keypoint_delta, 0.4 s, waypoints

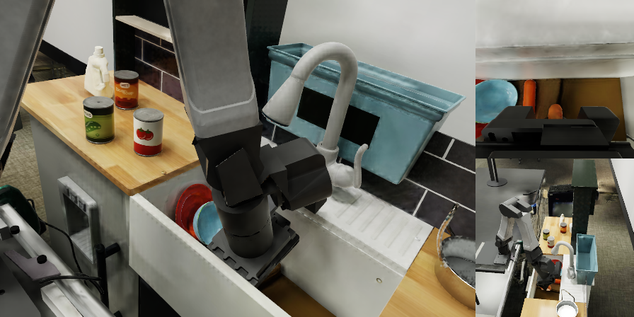R 60 411 327, 28 91 31, 73 1 -69, 25. Camera 442, 8 52 85, 99 -15 0

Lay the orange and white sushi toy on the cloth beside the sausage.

R499503504524496490488496524
